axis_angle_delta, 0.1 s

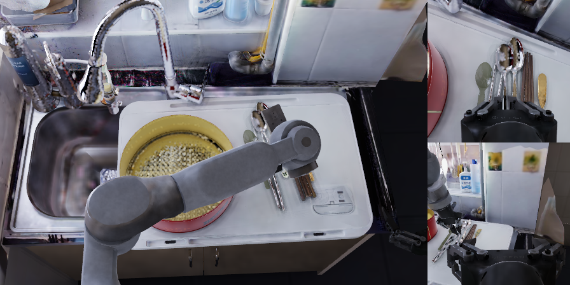R 421 -348 160, 93 24 -27, 25 -97 2, 102. L 628 -107 13, 44 0 -90, 32 -94 15, 12. Camera 95 64 1095, 46 -2 -89, -5 -100 0

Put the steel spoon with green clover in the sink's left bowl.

left position: 0.0 -0.1 -0.4; rotation: 0.16 -0.66 0.74 0.1; gripper: 1.1
